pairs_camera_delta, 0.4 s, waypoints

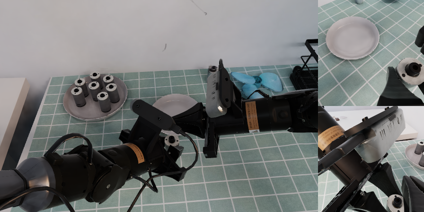R 29 32 504, -92 13 38, 17 -73 66, 0. L 24 83 546, 53 -4 85, 77 45 -46, 30. Camera 566, -5 -67 -74

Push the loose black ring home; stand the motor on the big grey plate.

R: position x=+0 y=+20 z=+16 rotation rx=-0.5 ry=+0.3 rz=-0.6 | L: position x=+6 y=-11 z=-6 rotation rx=+1.3 ry=+1.1 rz=-1.0 grip=-15
